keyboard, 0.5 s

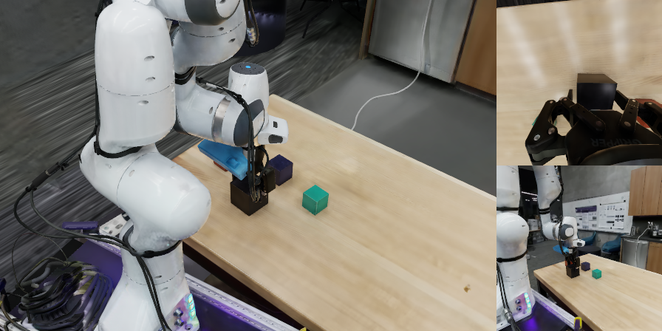R 2 928 1005, 0 100 0, -69 0 72, 88. Camera 969, 0 64 76, 100 0 0

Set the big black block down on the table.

> a1 f2
